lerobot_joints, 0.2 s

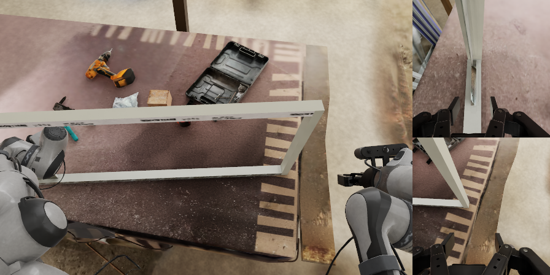R joints -8 -52 -27 -153 -10 128 -27, 344 -460 387, 45 1 -89, 0 -100 0, 67. L joints 44 33 -17 -106 59 140 -105, 580 641 118, 5 51 -86, 100 -4 3, 51. Camera 64 -13 1193, 49 -2 -87, -7 -100 -2
{"right_j1.pos": -8.0, "right_j2.pos": -51.5, "right_j3.pos": -27.2, "right_j4.pos": -153.0, "right_j5.pos": -10.1, "right_j6.pos": 127.9, "right_j7.pos": -26.6, "right_grip.pos": 76, "left_j1.pos": 43.6, "left_j2.pos": 32.6, "left_j3.pos": -16.8, "left_j4.pos": -105.9, "left_j5.pos": 59.5, "left_j6.pos": 140.4, "left_j7.pos": -104.5, "left_grip.pos": 57}

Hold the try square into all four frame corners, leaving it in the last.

{"right_j1.pos": -8.0, "right_j2.pos": -51.5, "right_j3.pos": -27.2, "right_j4.pos": -153.0, "right_j5.pos": -10.1, "right_j6.pos": 127.9, "right_j7.pos": -26.6, "right_grip.pos": 76, "left_j1.pos": 43.7, "left_j2.pos": 31.9, "left_j3.pos": -17.4, "left_j4.pos": -106.3, "left_j5.pos": 57.6, "left_j6.pos": 138.8, "left_j7.pos": -102.9, "left_grip.pos": 57}
